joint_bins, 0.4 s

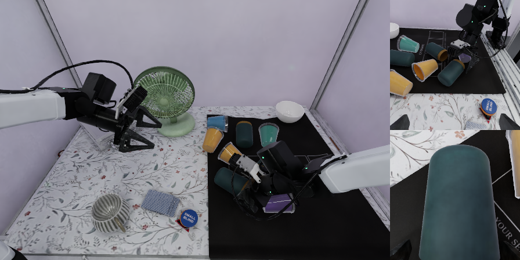R joints 41 95 40 2 -6 -10, 266 -137 36, 34 47 -81, 80 -60 -1, 90. L joints -20 97 73 -32 65 48, 313 129 235, -9 -93 -35, -99 5 11, 89. Camera -74 2 598, 74 3 -67, 2 -100 -2

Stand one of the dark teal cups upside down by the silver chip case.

129 142 133 134 129 129 220 128 128 128 128 127 128 239
